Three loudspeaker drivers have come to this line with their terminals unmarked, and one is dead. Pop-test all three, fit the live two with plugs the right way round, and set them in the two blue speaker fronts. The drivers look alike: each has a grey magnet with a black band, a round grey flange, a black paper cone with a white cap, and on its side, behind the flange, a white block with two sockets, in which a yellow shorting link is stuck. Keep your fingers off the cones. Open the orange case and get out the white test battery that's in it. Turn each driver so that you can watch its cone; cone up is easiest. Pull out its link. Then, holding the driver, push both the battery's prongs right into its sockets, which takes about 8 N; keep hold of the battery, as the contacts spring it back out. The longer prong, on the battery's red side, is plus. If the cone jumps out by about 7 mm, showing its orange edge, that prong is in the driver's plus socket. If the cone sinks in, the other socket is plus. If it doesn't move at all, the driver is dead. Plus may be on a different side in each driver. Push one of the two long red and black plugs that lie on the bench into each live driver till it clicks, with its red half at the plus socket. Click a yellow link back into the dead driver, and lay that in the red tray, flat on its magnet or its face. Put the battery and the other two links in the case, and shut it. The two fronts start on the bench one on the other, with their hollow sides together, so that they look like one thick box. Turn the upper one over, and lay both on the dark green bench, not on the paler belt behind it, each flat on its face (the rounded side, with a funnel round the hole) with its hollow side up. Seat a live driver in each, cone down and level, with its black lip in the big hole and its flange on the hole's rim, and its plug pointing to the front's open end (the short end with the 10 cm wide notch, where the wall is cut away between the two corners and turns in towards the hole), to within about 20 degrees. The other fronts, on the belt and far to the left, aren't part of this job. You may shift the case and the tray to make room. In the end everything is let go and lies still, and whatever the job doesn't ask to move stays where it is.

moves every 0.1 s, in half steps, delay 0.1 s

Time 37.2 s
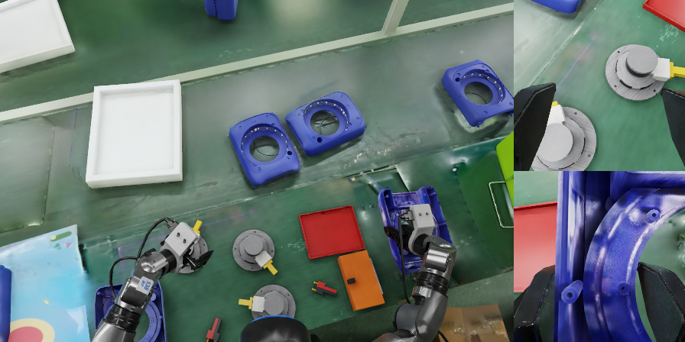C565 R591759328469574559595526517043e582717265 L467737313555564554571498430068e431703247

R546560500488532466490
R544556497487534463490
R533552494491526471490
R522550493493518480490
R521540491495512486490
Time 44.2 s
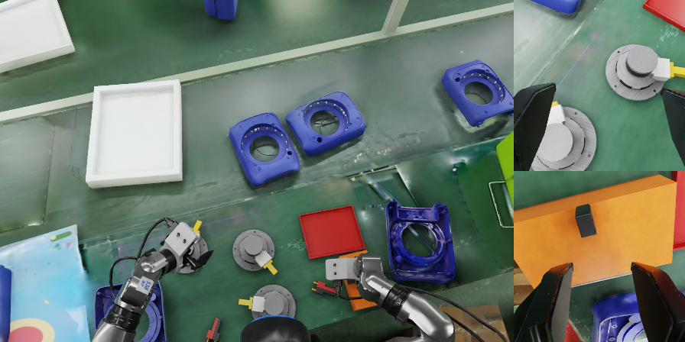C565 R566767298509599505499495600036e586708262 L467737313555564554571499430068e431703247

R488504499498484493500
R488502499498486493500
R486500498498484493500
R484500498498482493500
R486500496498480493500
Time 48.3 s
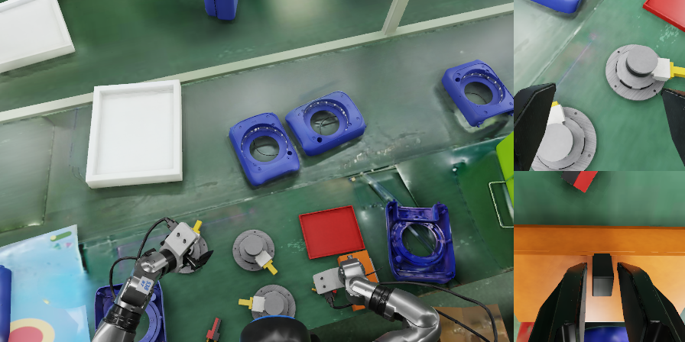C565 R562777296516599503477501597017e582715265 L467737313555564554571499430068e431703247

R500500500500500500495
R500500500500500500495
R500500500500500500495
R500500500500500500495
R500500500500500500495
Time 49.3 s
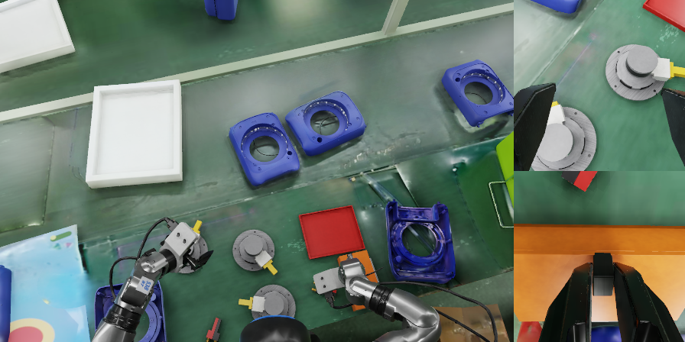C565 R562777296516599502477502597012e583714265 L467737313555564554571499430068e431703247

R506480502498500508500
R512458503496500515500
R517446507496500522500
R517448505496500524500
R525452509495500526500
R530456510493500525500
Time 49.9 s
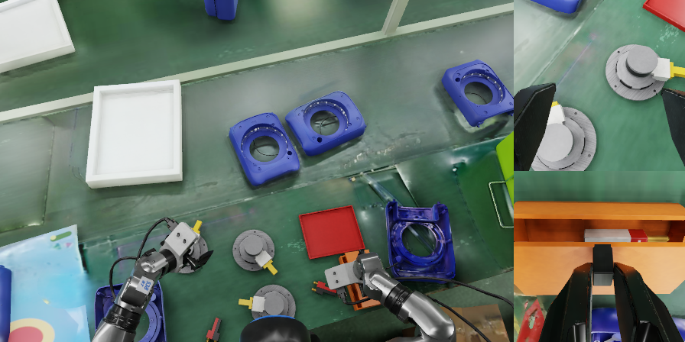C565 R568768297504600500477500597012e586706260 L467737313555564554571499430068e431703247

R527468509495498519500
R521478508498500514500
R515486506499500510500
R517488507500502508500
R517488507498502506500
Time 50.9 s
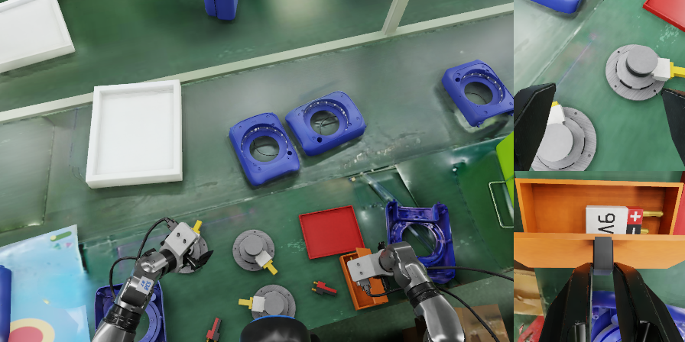C565 R574763299490599496476501597012e588702257 L467737313555564554571499430068e431703247

R503494503
R503494503
R503494503
R503494503
R501496502
hold
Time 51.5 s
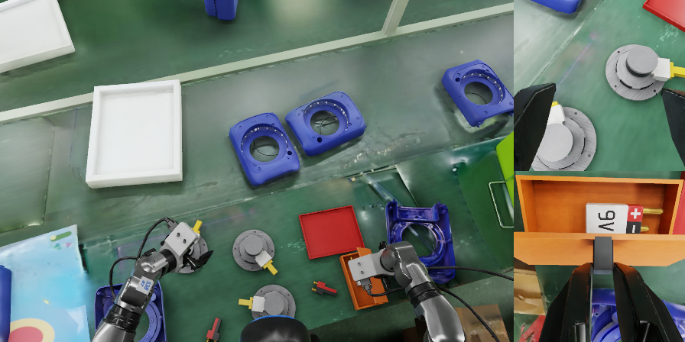C565 R575762299490599496477501597012e588702257 L467737313555564554571499430068e431703247

hold
R500500500502500501514
R500500500502500501512
R497504497499498502507
R497506495
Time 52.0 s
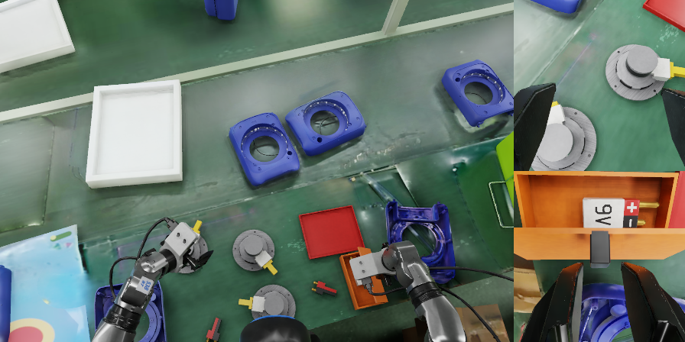C565 R576761300491600498478500597023e588701257 L467737313555564554571499430068e431703247

R497504495
R499504498
hold
hold
R485482494501500488500
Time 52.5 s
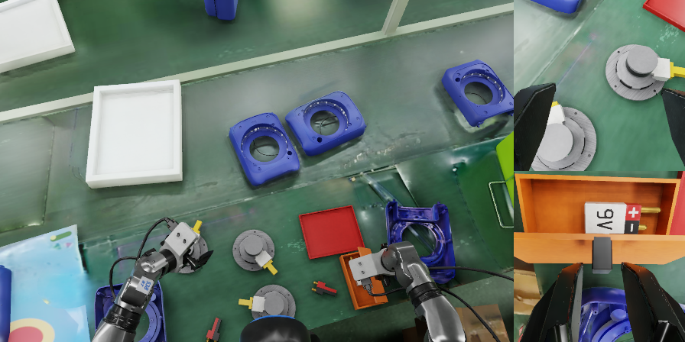C565 R575762299490599497477500597023e587702257 L467737313555564554571499430068e431703247

R471464492504500476500
R451476489506500469500
R447502488509502467500
R475530493506502477500
R508542500506502485500
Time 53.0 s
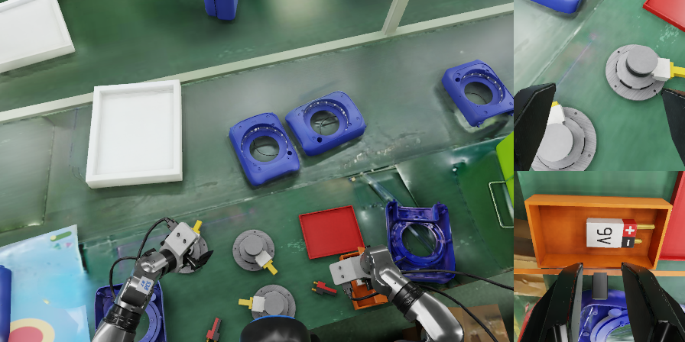C565 R566760297504600499476502597023e587702259 L467737313555564554571499430068e431703247

R541524511504502493500
R556502517
R557490519
R549490517
R540492515
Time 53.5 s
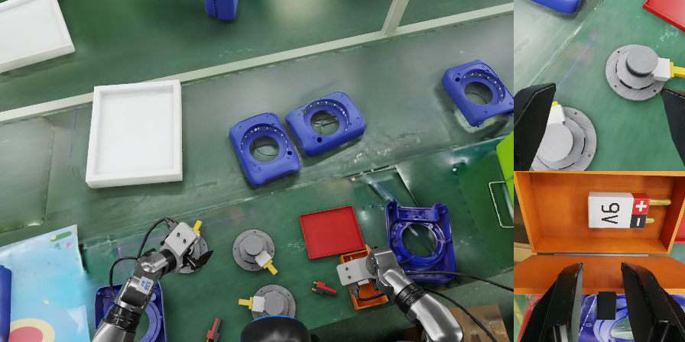C565 R574763298509600500477502597023e587702258 L467737313555564554571499430068e431703247

R527494509
R523498508
R523500508
R523500508
R521500508
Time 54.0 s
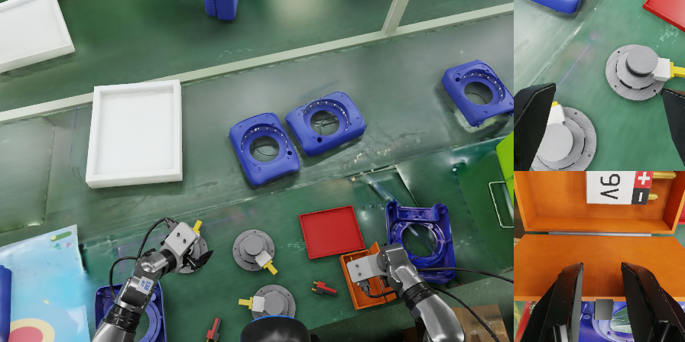C565 R580763300509600501477502597023e587702257 L467737313555564554571499430068e431703247

R521500506
R521500506
R519500505
R514498504
R510498503
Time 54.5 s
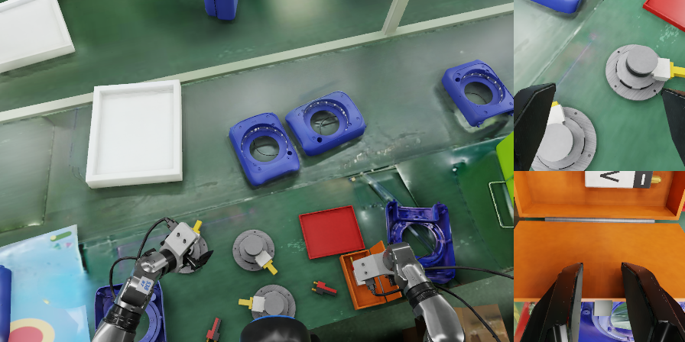C565 R583764301509600501477501597023e587702257 L467737313555564554571499430068e431703247

R505498503
R506498502
R504498501
R503498503
hold
R488480499500496500500 L517522490496510507500
R474460495500492500500 L534546480493520513500
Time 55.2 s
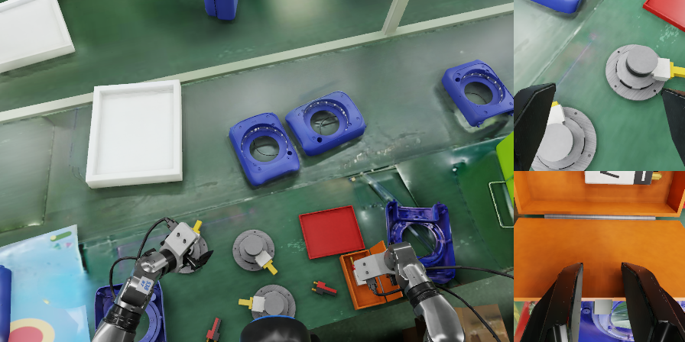C565 R584763301509600501477501597023e587702257 L468737313555564553571499429068e431703247

R469458494500492500500 L537552477490522514500
R472472497499482502500 L541550471493524513494
R480486497497472503500 L547548465492528514494
R486490498497470503500 L544542466494526513500
R487494501499468502500 L543542462493526513495
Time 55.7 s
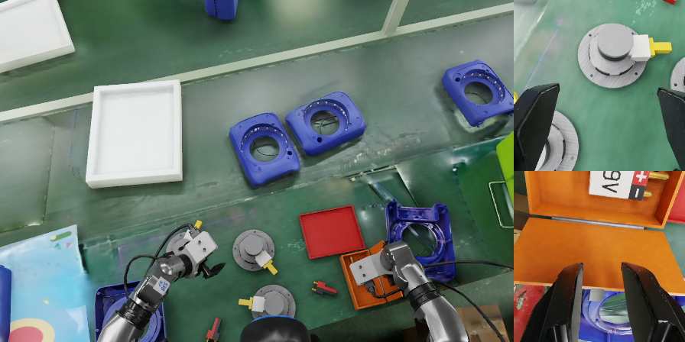C565 R579757300508600501463502593023e588699256 L478748307558573538555500417063e432707251

R491494502500466500500 L546542458494528513495
R495496503500470500500 L541536463495524511500
R493498502500468500505 L542536459496528514495
R491502502500464500505 L545540454496532514495
R491502504499470502500 L535532462497526512500
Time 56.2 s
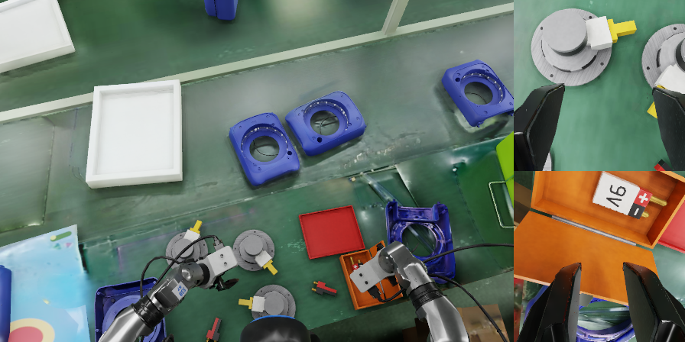C565 R577757299507600501444503583027e588699256 L486755299558578525539500408055e433711255

R491506504499466502500 L531532461497528512500
R491510504499462502500 L536536456497532512500
R489516501498454501505 L539542448497540512500
R490520499498452501505 L532544449496542514500
R490522499498452501505 L520544454496544514500
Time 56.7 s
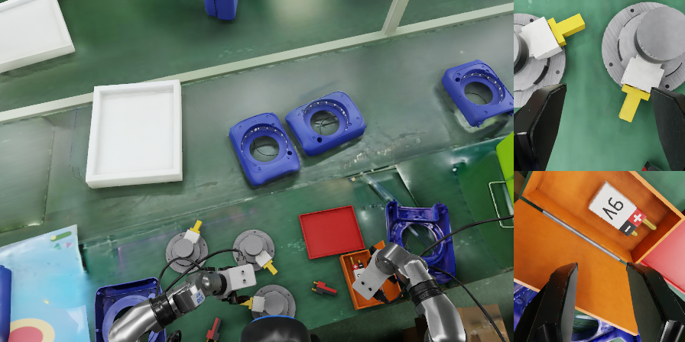C565 R575759300505600502423502564031e587701258 L494762290556582509517500401054e436715260

R492524498498454501500 L516542457497544512500
R494526498498454501500 L504550468499538510500
R494526498496452501500 L500554475500532508500
R496528499496452501506 L500538485499520504500
R496528499496452499506 L501520488499510502500
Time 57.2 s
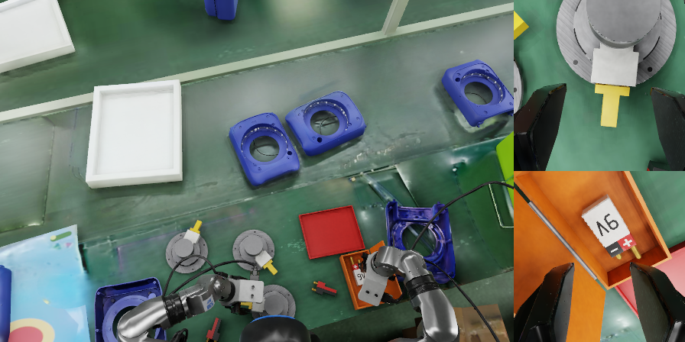C565 R573765299502600502406501533036e586705261 L496772284550586494490499400054e438719263

R498528499498454499500 L504506493
R498526501498454499500 L504504491
R502526501498454499500 L504502491
R504522499498456499500 L504502491
R506514502499468498500 L503502495
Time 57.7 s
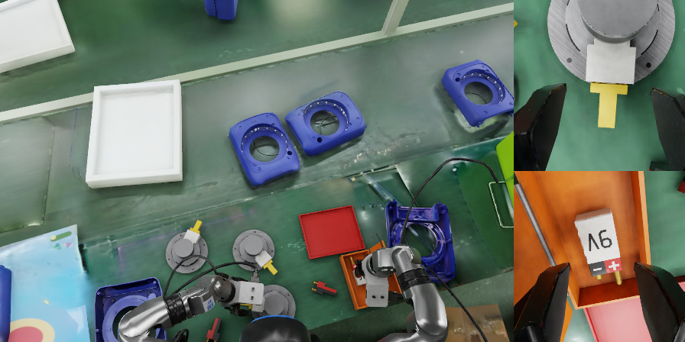C565 R571771299499600500400499499039e584710265 L496774283549587493488499401054e439719263

R506514500499480498500 L503500497
R502514499498484499500
R500516500498484499500e496494507
R501518498498484499500e496492509
R502518499499484498500
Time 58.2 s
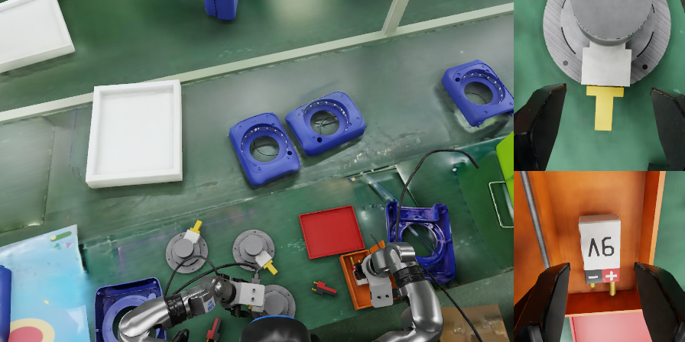C565 R572774300499600500401499484039e582712266 L496774282550587492487498401054e439719263

R503514497499490498500
R502506501501494498500
R496502501
hold
hold
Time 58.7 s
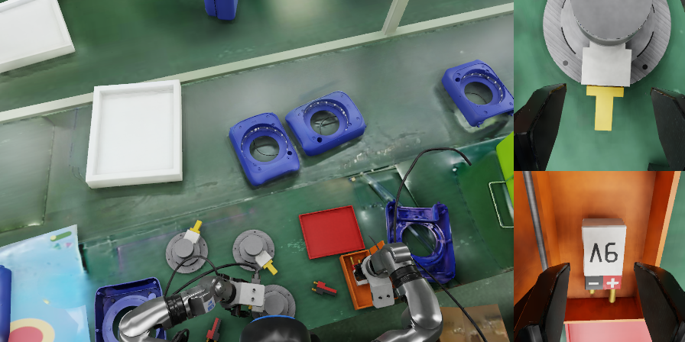C565 R572776299499600499402499479039e582711267 L496774282549587492487498401054e439720263

hold
L506516500501502498500
L512528501
L512534501503500497500
L505522503
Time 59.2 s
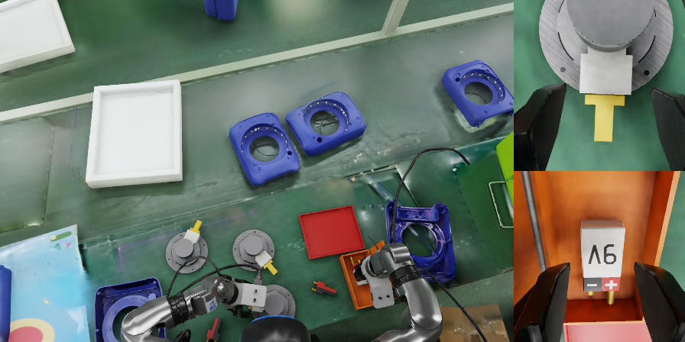C565 R572777299500600499402499478039e582711267 L498777282551586492486499401054e440722263

L504518501
L508516500
L509518498
L504514499
L502514501
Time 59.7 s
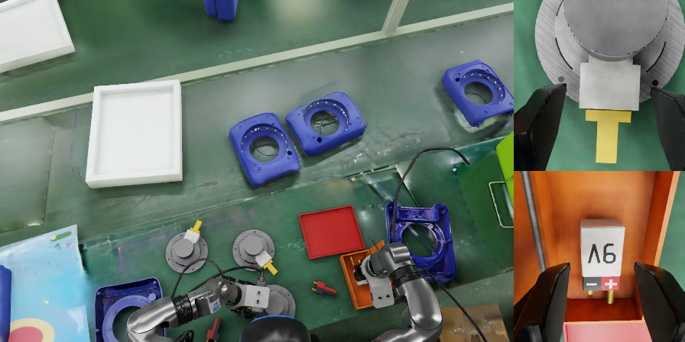C565 R572777299500600499402499478039e582711267 L500780282551586493486500401054e441724264

L504516499
L507518498
L505514497
L501508498
L498504499
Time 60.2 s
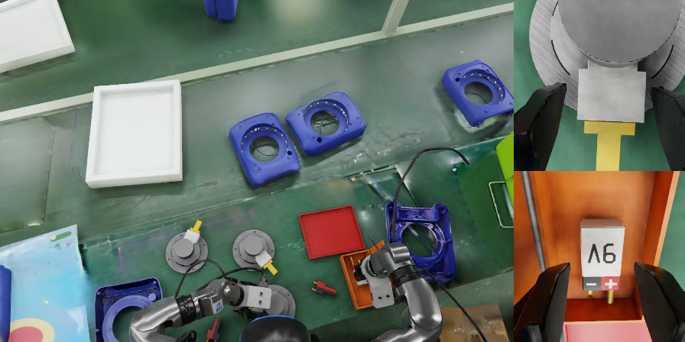C565 R572777299500600499402499478039e582711267 L501783282551586493487500401054e442726264

L499502498500500500460
L499502498500500500460
L499502498500500500461
L499502498500500500463
L499502498500500500463
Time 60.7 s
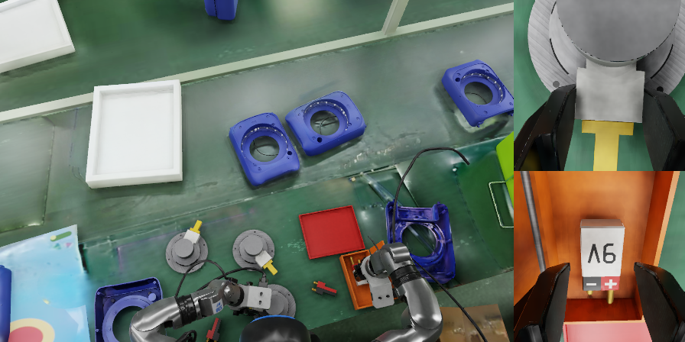C565 R572777299500600499402499478039e582711267 L501783282551586493486500401038e442726264

L498502499500500500463
hold
hold
hold
hold
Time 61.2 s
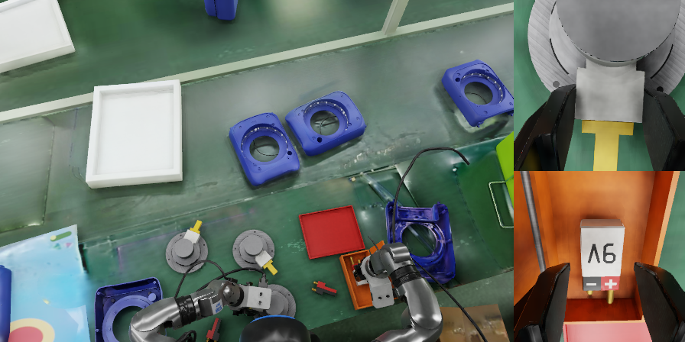C565 R572777299500600499402499478039e582712267 L501783282551585493486501401038e442726264

R501514498498500499500
R499526498496500499500
R501530496494500498500
R508526494495502497500
R508516494
R505514497
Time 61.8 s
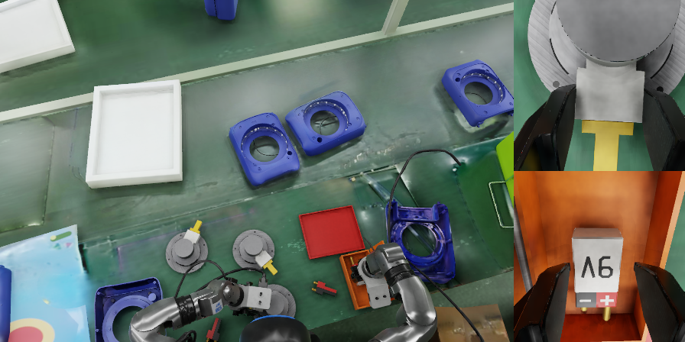C565 R571781299500600497403499477039e580714268 L501783282551585493486501401038e442726264

R505516495
R505520495
R505520495
R505518495
R505512495
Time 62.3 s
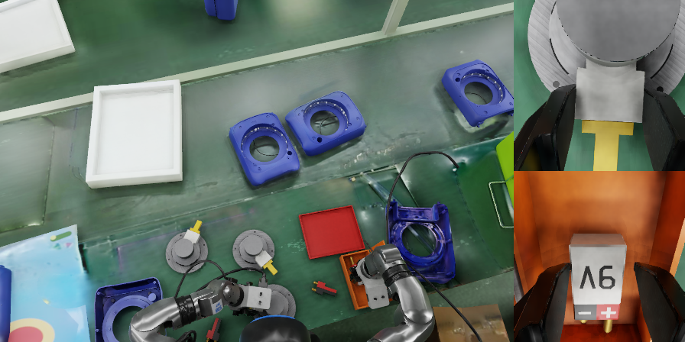C565 R571784299500600497403499477039e580715269 L501783282551585493486501401038e442726264

R505506495
R505504495498500499460
R505504495498500499460
R505504495498502499470
R505504495498502499470
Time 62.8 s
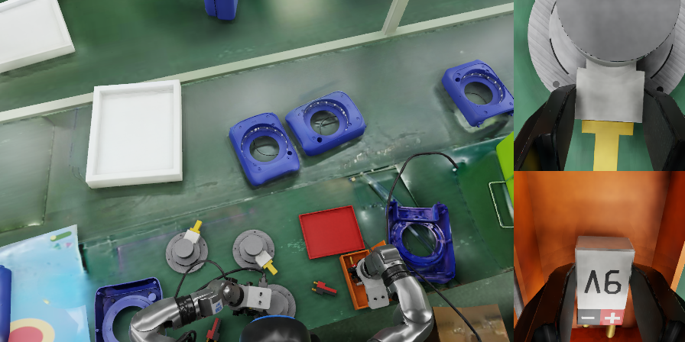C565 R571785299500600497403499477031e579716269 L501783282551585493486501401038e442726264

R503504495498502499470
R503504495
R503504495
R503504495
R503504495
R503504495
R503504495
R503504495
R503504495
R502504494
R503504495
R503504495
R503504495
R503504495
R503470495 L500466500504500499490
R503438495 L501430502507498496490
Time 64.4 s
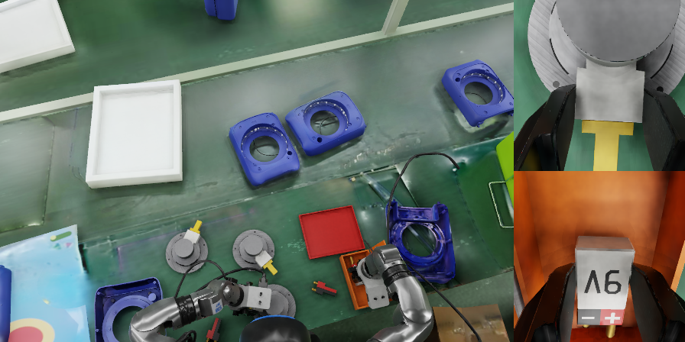C565 R573784299501600497402501478031e580715268 L500783282550586494487501401038e441725264

R485422494499512502490 L511410520523498485490
R468426502503524505490 L523410537533500476490
R447442496502534507490 L525426556538498473490
R435454495502536507490 L531434570538500473490
R439466496502528509490 L525450562530500479490
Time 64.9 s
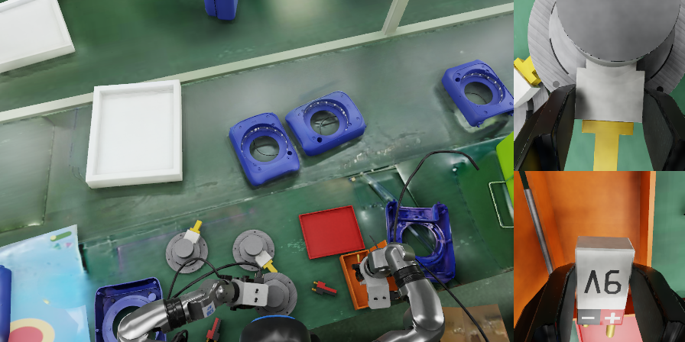C565 R570772297504600496400504493031e583710266 L502769288559580509490518402038e438720262

R436476493500526506490 L523458570530498481490
R429478494501528504490 L525458577532498480490
R423478494503530505490 L526456583532498480490
R422482492503530505490 L523458585529498485490
R416486490501528504490 L525456587524498486490
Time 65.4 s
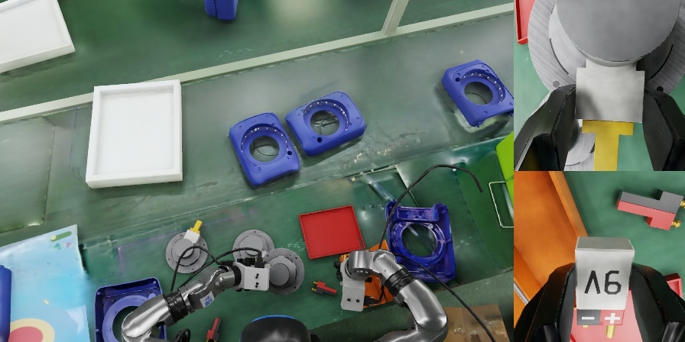C565 R556768295502600497401503516031e583709266 L506763304568569525496538408038e441722264

R409488491501528504490 L524454589524498488490
R439488494501520502490 L515464562517500490490
R445492496503520503490e484500523 L515460562512500495490
R437494494504522501490e476504529 L519452569507502496490
R418498489501524502490 L525444585507500496490
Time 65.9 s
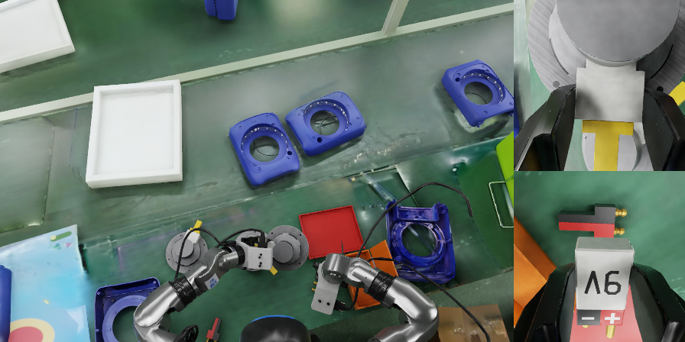C565 R541767294501600498406502533031e579712271 L511758318571564530498545411038e446723269

R441500489499520502490 L512456565505498495490
R444500493502522501490 L504468538505498495490
R433504495504524501490 L504474518507500496490
R417506495506526502490e436512545 L510470511508502494490
R424510497506532500490e429506543 L510470509508504494490
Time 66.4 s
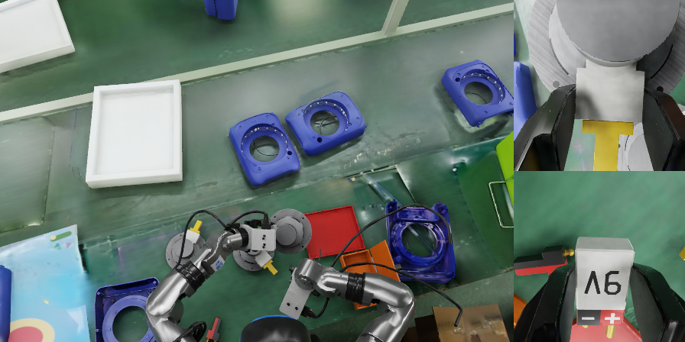C565 R527769290500600495412503547031e570717277 L511757325570565531499544410038e451722274

R427516493504536499490 L510470509508504494490
R441520489502530501490 L510470509507502496490
R446522500504534499490 L509478506505502497490
R449524505508534500490e437514510 L505486503
R457520505506528502490e448506509 L501494502
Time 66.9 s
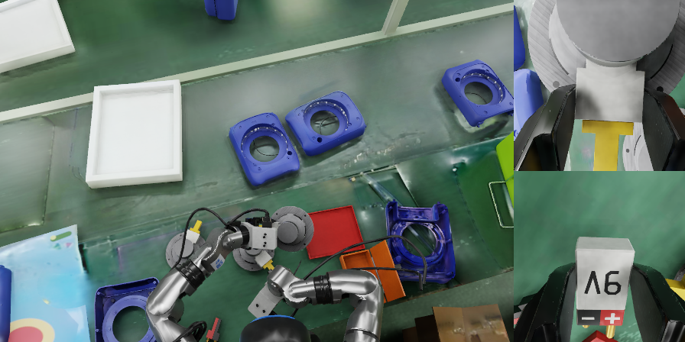C565 R512774288501600496425504566031e556722283 L512754326571562532499547412038e451721275

R480522507504526499490 L501496502
R484526504502522501490
R483526502503520503490
R487520503503516503490
R488514505503508503490
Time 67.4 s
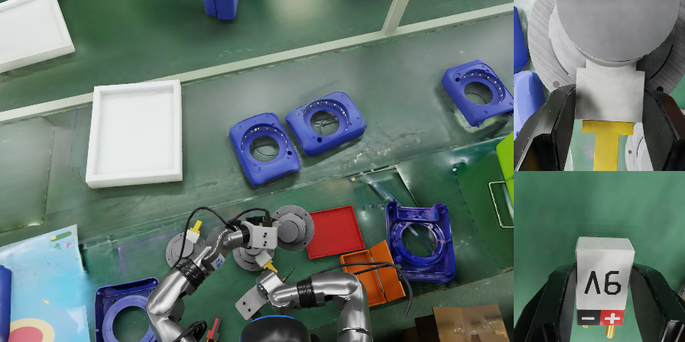C565 R508781287502600497439504579031e548726282 L512753326571562532499547412038e451721275

R490510506
R491510504
R489510501
R489510503503496505490
R489506503503496505490
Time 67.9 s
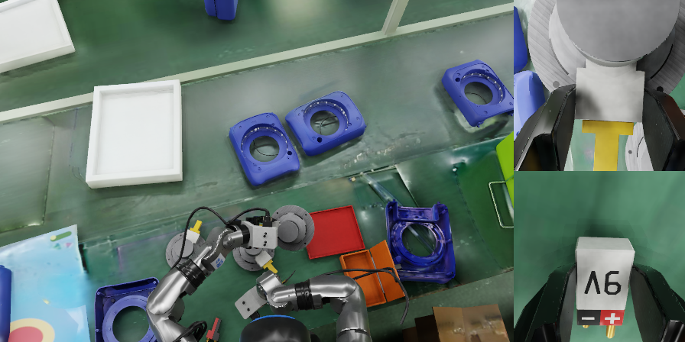C565 R509785288503600497442504581031e547728281 L512753326571562532499547412038e451721275

R487500503503496505490
R487498503503496505490
R488496505503496505490
R489496503503496505490
R487496503503496505490
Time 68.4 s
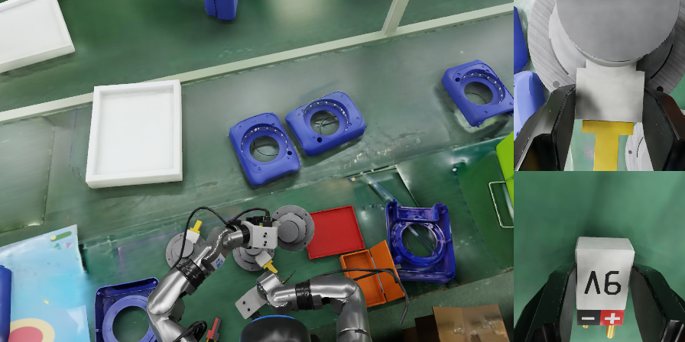C565 R509786288503600497441504581031e547728281 L512753326571562532499547412038e451721275

R487496503503498505490
R487496503503498505490
R489498503503498503490
R489498503503498503490
R489496503503498503490
R489496503505498505490
R489496503505496505490
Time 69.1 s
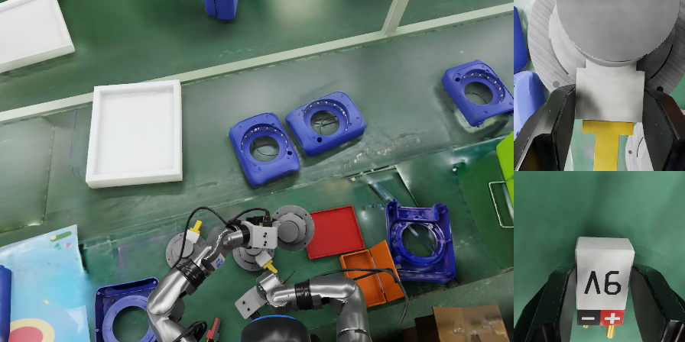C565 R509786288503600497442505581031e547728281 L512753326571562532499547412038e451721275

R489498503505496505490
R489496503503496505490
R491496502
R494496500
R496496501
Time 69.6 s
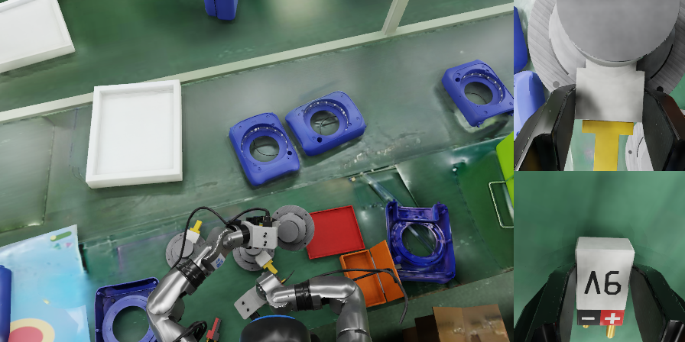C565 R508786288501600498440502580031e547728281 L512753326571562532499547412038e451721275

R496498501
hold
hold
hold
hold
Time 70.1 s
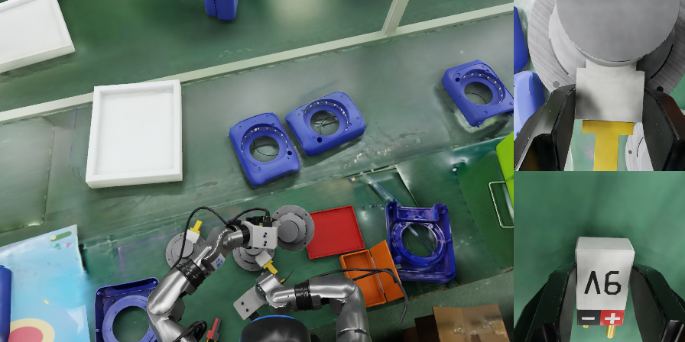C565 R507785288500600498440502580031e547728281 L512753326571562532499547412038e451721275

hold
R500500500500500500514
R502500501500500500514
R502500501500500500512
hold
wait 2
